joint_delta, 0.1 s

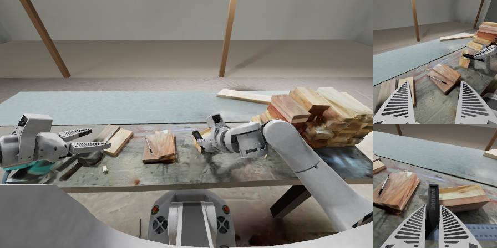R joints -81 -30 -24 -131 71 -68 -49, 252 -49 136, 63 26 -73, 38 -92 0, 29. L joints 140 45 -51 -125 -41 27 -44, 164 360 252, 69 -49 -53, -57 -82 0, 116. Base. Camera -223 25 668, 75 0 -67, 0 -100 0

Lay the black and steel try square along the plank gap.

R577569465605479511471471 L500500500500500500500501 B500500500
